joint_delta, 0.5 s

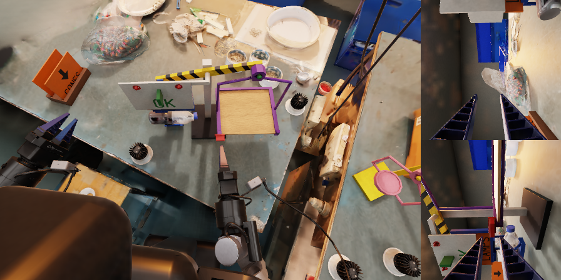R joints 24 -41 31 -129 -79 -28 -62, 350 -180 130, 99 15 0, 0 -1 -100, 25. L joints 34 37 15 -134 -51 -16 87, 366 273 215, 91 -42 -1, -1 1 -100, 36. Camera 146 -165 762, 35 4 -94, 11 -99 0

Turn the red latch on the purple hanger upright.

R500500500500500500500501 L500498503497500500499501
